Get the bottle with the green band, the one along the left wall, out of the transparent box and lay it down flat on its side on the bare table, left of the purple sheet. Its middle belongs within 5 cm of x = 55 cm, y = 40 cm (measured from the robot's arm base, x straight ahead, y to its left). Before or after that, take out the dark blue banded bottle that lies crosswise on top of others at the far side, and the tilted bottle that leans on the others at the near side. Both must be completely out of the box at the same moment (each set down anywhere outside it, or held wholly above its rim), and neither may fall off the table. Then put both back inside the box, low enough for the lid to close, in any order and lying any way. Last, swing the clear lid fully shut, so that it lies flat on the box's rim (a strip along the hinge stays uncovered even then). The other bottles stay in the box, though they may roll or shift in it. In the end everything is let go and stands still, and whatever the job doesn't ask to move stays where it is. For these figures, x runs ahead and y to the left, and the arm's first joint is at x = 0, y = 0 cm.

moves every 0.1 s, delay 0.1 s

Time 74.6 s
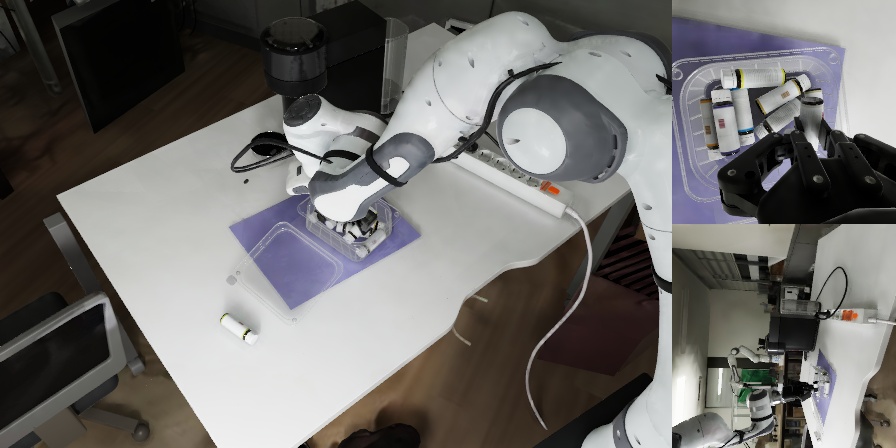C550 R514729439532594511563488423023e565595368

R495521502
R495518502
R495515503
R494512503
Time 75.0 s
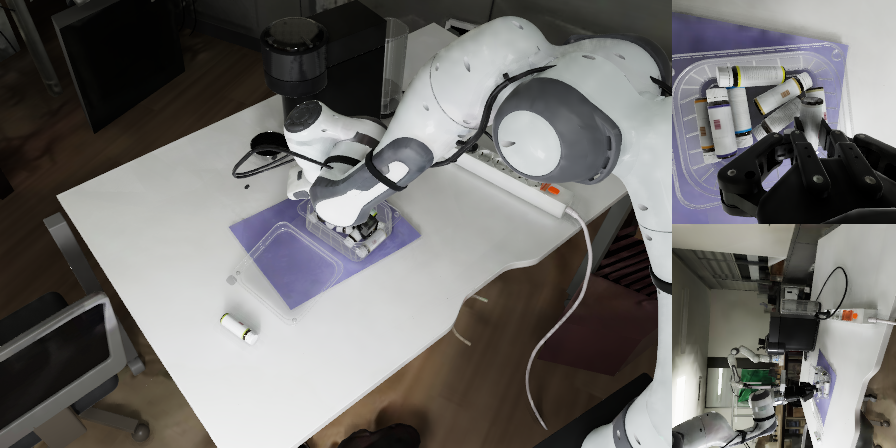C550 R514732439532594511563488423023e565596368

R494511503
R494510503
R494511503
R494511503
R494511503
R494511503
R495511503
R496510502
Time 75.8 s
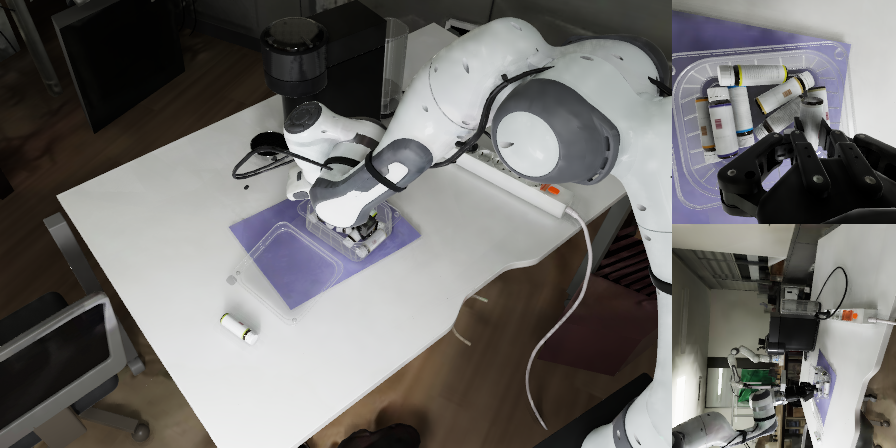C550 R514733439531594512563489423023e564597369

R497507501
R498504501
R498502502
R499502501
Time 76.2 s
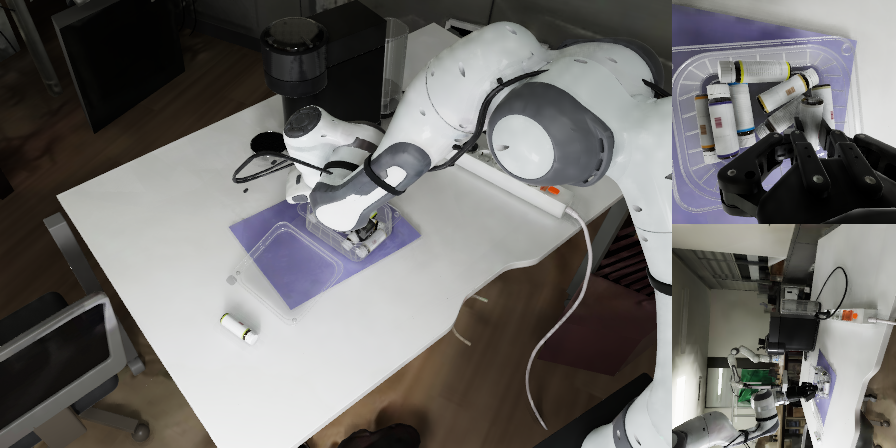C550 R513734439531594512564489424023e564598369

R499502501
R499502501
R499502501
R499502501
R500502500
R500502500
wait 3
R500501500500500500514
R500501500500500500511
R500501500500500500511
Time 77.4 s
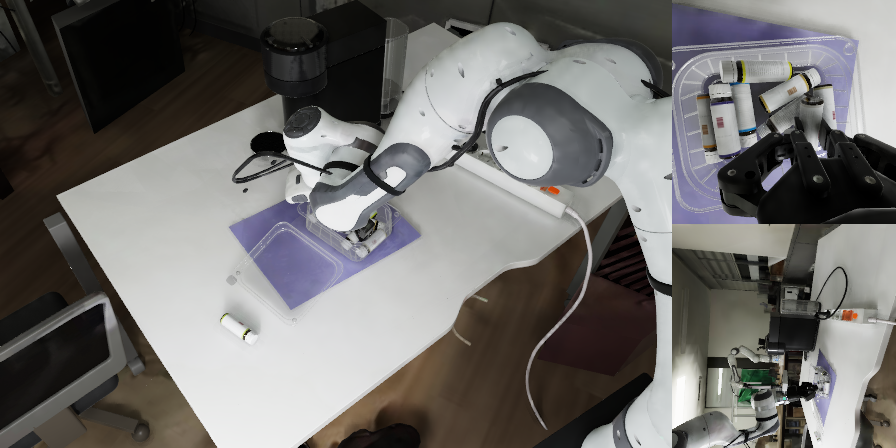C550 R513735439531594513564489424026e564598369

hold
hold
hold
hold
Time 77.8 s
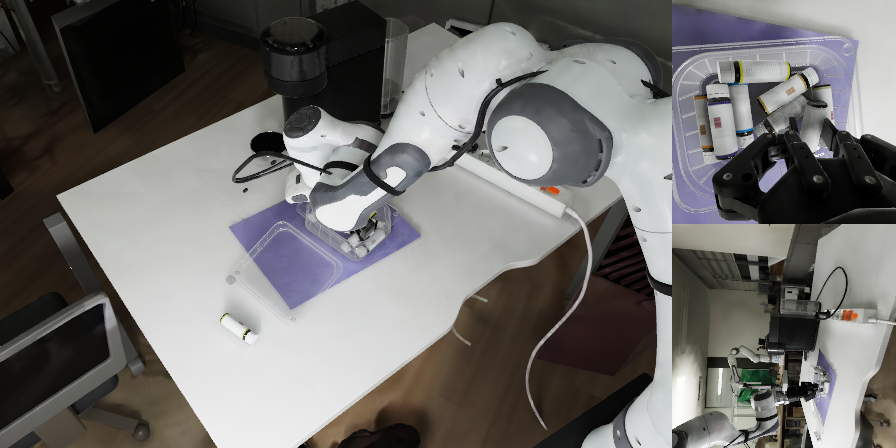C550 R513735439531594513564489424034e564598369

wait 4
R499484500
R499467499
R498452496
R499440491501499499500
R499444484508497498515
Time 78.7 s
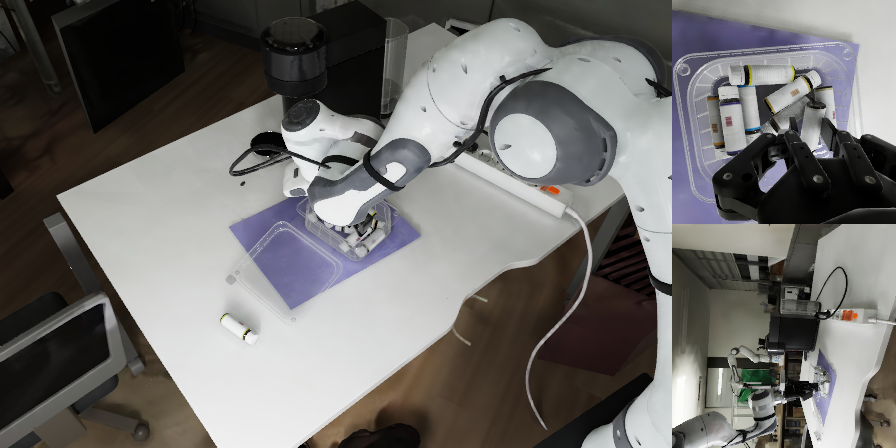C550 R511730441530594514564492423034e564596368

R501454479514495497515
R504468472520495495524
R505478468523494496515
R505484467523495498522
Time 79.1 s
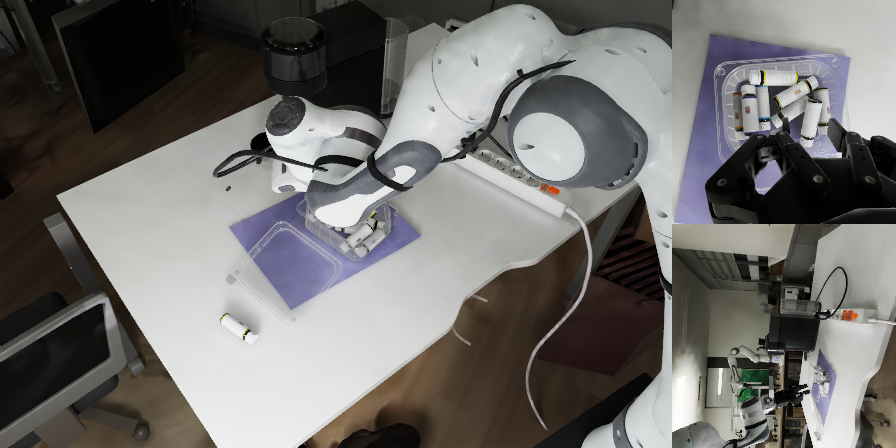C550 R508719439532590531567501426052e564589360

R506485467523495500517
R506486468520496508512
R506487469517497515505
R508489468514498520508
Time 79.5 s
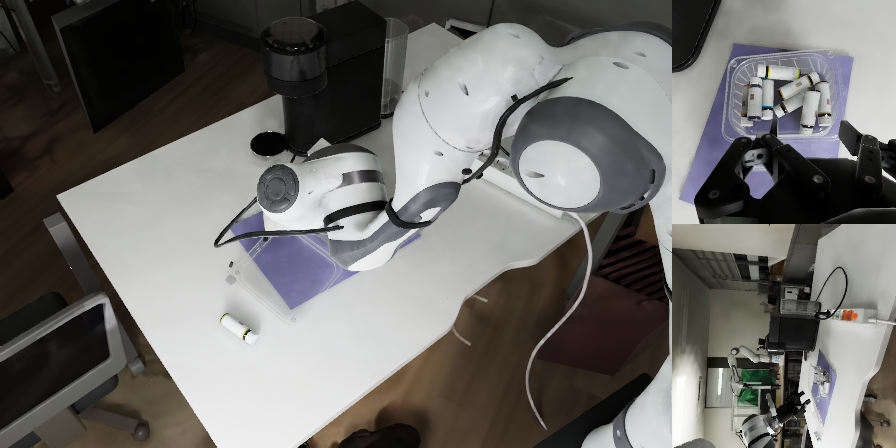C550 R504718431527580554572520433074e562585351

R510489467513498522505
R510491465512498523507
R508492464512498523500
R506495466511498523506
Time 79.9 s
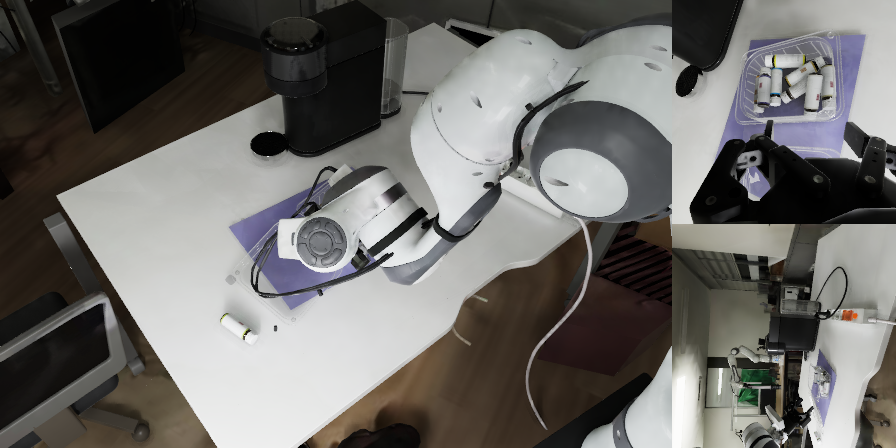C550 R503718424508574567567546442083e563581346

R503496469511498523500
R501499474510496524500
R500500480510494524500
R498502485510492524500
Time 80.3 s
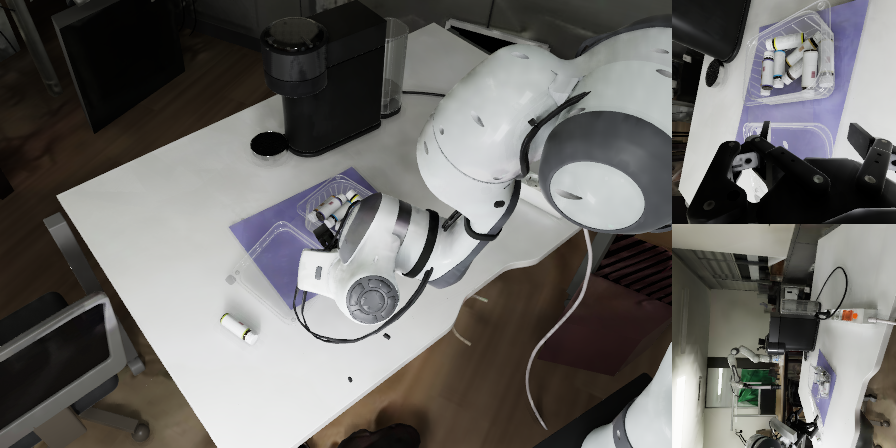C550 R502721416487566574557566451088e563580342

R496505487509492524500
R497504490506495518500
R496506492505495515500
R495505494505495514500
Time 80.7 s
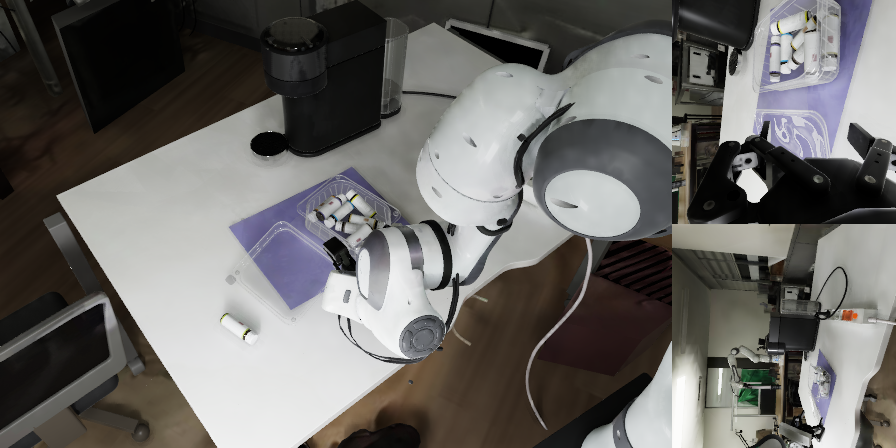C550 R501724412468555577545580461088e561581342

R495504495506495513500
R498503496505497511500
R499503497503498507500
R499502499502499505500
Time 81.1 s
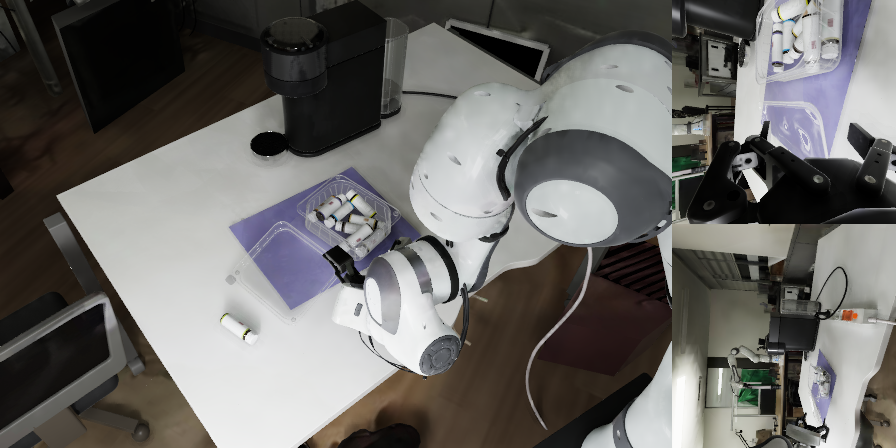C550 R499727411459548577538586466088e558584342

R498501501502500503500
R498501502
R497500502
R497498502
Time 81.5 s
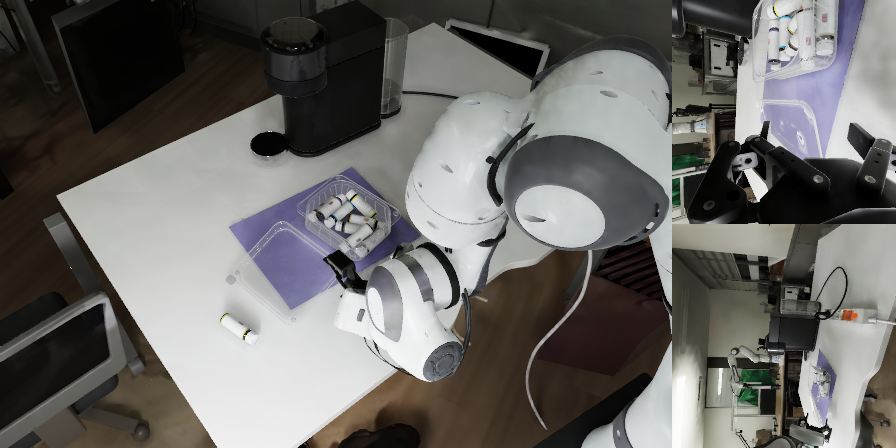C550 R499729411457547577537587467088e556586343

R498497502
R499495502
R499495502
R499494502
R499494502
R499495502
R499495502
R499495502
R499495502
R499495502
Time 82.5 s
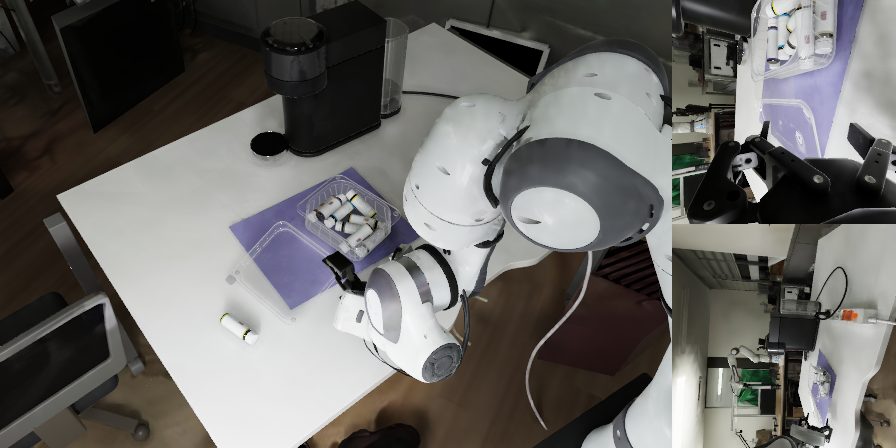C550 R498730411457547577536587467088e555587343

R500496502
R502497502
R502498502
R502498501
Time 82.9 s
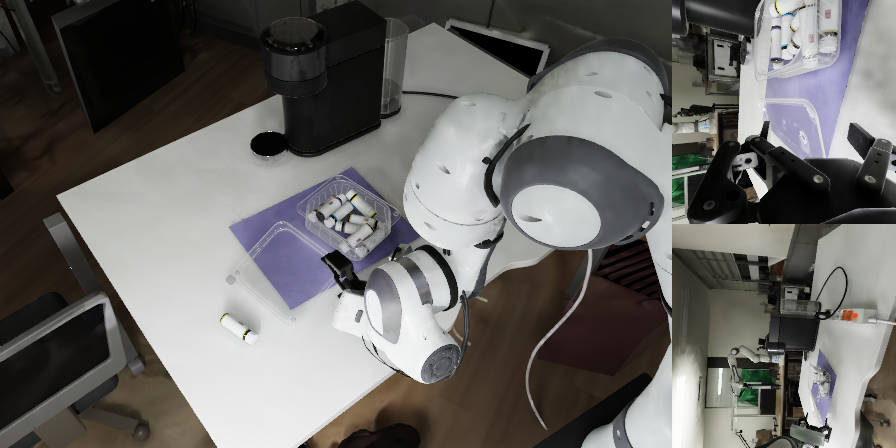C550 R498729411457545578535588468088e555587344

R502498499
R501498499
R501498499
R501498499
R502498499
R502498499
R502498500
R502498500
R502498500
R499498502
R496498505
R493498508
R491499511
R490500512
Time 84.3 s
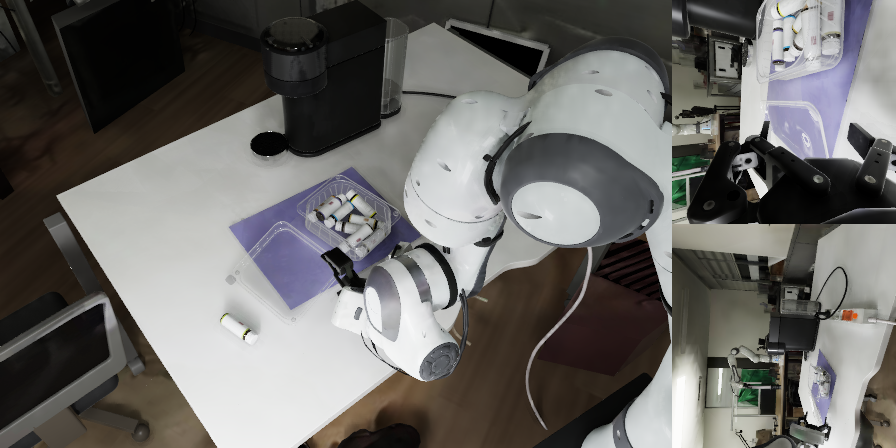C550 R497728413457545578534589468088e556587344

R490502512
R491504511
R492506510498498497500
R492499505498498497500
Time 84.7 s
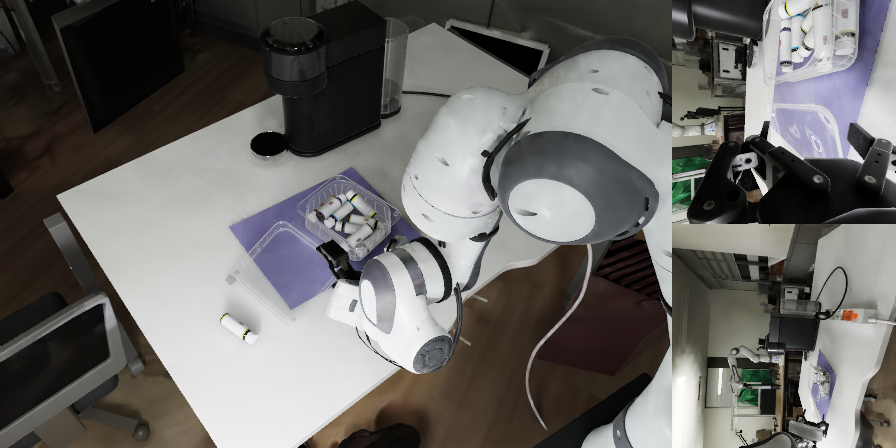C550 R495727416457543579532589469088e556587345

R493492500498499497500
R494483496497501501500
R495475493495503504500
R498468493493505508500
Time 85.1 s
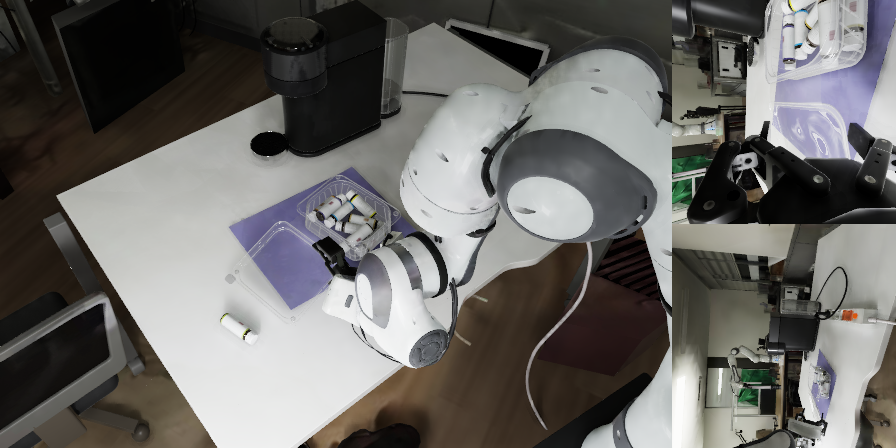C550 R493726417456544578532589468088e556587346

R501465493491508512500
R505463492490509513500
R507463491490510514500
R508461490489510514500
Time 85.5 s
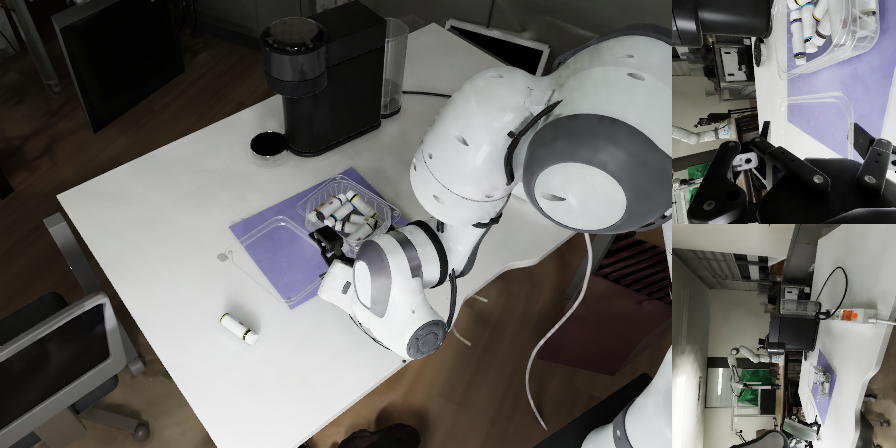C550 R490718417455543578519590461088e561582344

R508460489489510514500
R509457490489510515500
R509454490489511515500
R511452492488512515500
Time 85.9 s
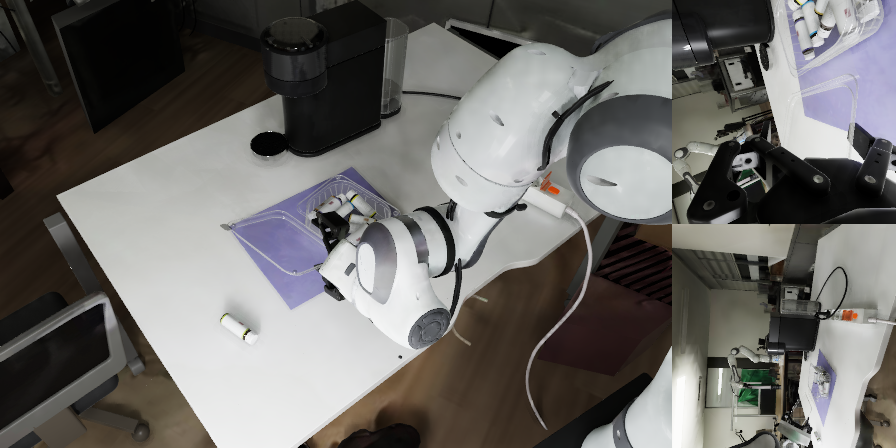C550 R490708415455543578501588452088e568576342

R512451493488513515500
R514450496487515513500
R515450498486517510500
R520454504486520507500
